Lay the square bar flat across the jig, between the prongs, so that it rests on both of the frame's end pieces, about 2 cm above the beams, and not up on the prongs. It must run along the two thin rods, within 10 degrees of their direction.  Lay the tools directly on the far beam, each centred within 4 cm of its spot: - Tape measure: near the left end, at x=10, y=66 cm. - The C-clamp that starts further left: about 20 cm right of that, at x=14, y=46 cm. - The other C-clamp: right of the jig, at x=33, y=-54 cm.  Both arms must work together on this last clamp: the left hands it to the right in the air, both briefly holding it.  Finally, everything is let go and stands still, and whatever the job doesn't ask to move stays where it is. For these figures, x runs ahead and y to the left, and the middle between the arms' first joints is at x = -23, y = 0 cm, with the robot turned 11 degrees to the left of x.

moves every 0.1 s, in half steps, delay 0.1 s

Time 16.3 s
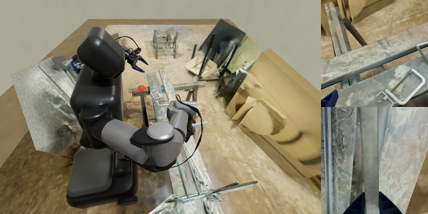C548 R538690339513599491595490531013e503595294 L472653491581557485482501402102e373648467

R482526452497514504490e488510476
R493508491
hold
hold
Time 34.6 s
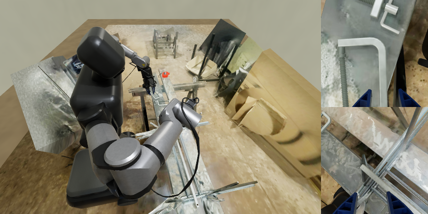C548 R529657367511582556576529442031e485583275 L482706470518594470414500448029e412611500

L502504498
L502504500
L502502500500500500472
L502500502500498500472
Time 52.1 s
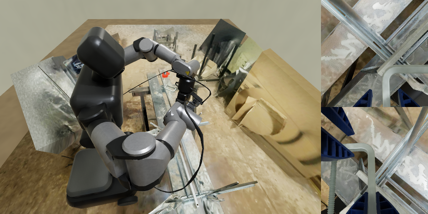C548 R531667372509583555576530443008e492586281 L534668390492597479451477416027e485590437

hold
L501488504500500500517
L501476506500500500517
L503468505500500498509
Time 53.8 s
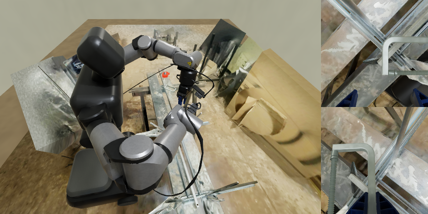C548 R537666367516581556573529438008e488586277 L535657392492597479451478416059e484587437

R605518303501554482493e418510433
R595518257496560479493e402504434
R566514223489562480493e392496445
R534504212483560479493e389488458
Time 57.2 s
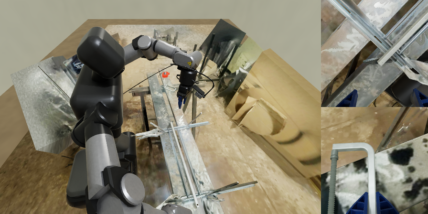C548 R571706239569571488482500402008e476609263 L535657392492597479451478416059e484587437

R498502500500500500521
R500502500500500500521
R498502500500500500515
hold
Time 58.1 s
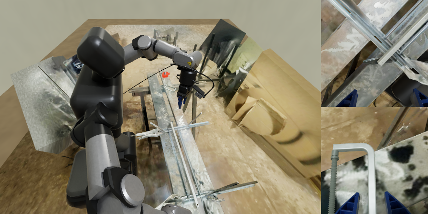C548 R571706239569571488482500402031e475609263 L535657392492597479451478416059e484587437

R494468501500500500509
R496470501
R494470501500500500517
R493470503500500500517
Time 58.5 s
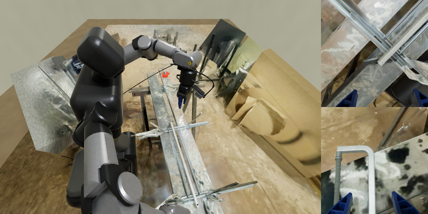C548 R569701239569571488482500402047e474603262 L535657392492597479451478416059e484587437

R493470503500500500509
R493472503
R496484501
R500494500
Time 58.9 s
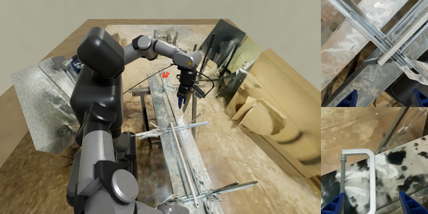C548 R568696240569572488482501402059e473598262 L535657392492597479451478416059e484587437

hold
hold
hold
hold
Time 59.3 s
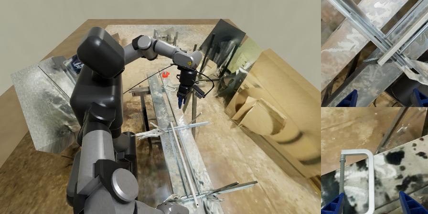C548 R567696239569572488482500402059e473598262 L535657392492597479451478416059e484587437

hold
hold
hold
hold
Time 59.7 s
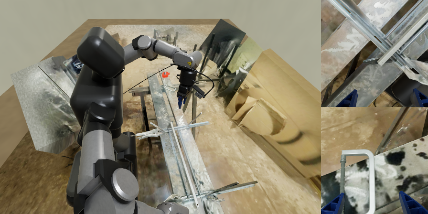C548 R568695240569572488482500402059e473598262 L535657392492597479451478416059e484587437

hold
hold
hold
hold
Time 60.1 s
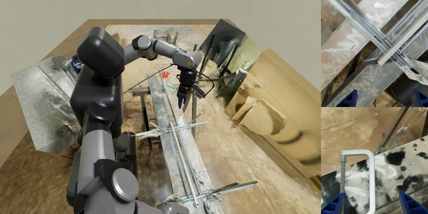C548 R568695240569572488482500402059e473598263 L535657392492597479451478416060e484587437

hold
hold
hold
hold
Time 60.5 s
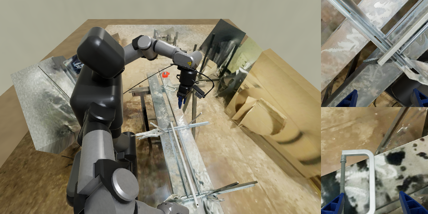C548 R568695240569572488482500402059e473598263 L535657392492597479451478416060e484587437

done
